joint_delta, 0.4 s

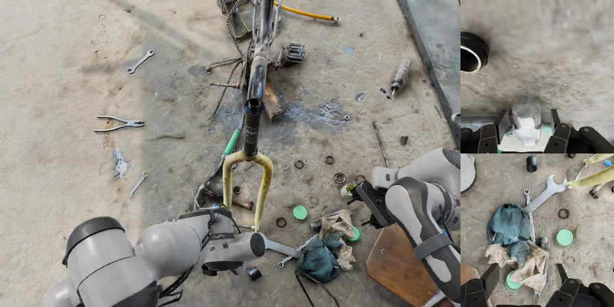R joints 63 -33 -72 -129 -16 102 -124, 412 -374 279, -21 28 -94, 80 60 0, 70. L joints -24 16 -26 -147 26 127 4, 212 111 28, -15 54 -83, -97 -23 3, 56. Camera 163 -11 1253, 37 6 -93, 16 -99 0

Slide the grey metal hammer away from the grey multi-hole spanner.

R500500500500500500500499 L491519511504525509474459
